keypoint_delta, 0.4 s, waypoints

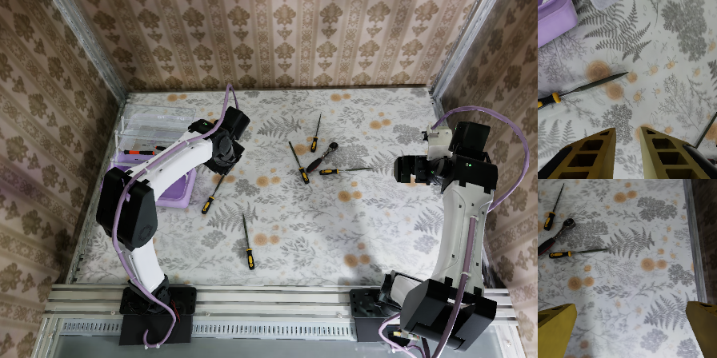R 341 728 424, 2 82 56, 100 -1 -2, 93. L -160 836 521, -6 94 33, 61 -22 76, 18. Camera 954, -4 87 49, 100 5 0

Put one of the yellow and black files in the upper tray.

R500500500495500500504500500 L669538477471481529460470553
